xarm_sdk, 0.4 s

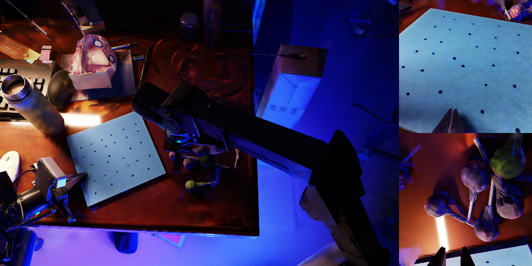R 444 -115 69, 22 -6 -97, -78 58 -22, 14. L 496 122 17, 17 -91 -38, -98 -19 1, 0. Camera 158 -3 766, 36 -21 -91, -51 -86 0
right.set_servo_cartesian([443.8, -115.1, 69.3, -167.3, 4.6, -125.4])
right.set_gripper_position(137)
left.set_servo_cartesian([495.7, 122.4, 16.8, 177.9, -67.9, -77.2])
left.set_gripper_position(0)

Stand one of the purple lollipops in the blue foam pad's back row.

right.set_servo_cartesian([427.5, -132.3, 27.5, -180.6, 13.6, -133.9])
right.set_gripper_position(147)
left.set_servo_cartesian([494.7, 123.1, 12.0, 176.6, -67.0, -75.7])
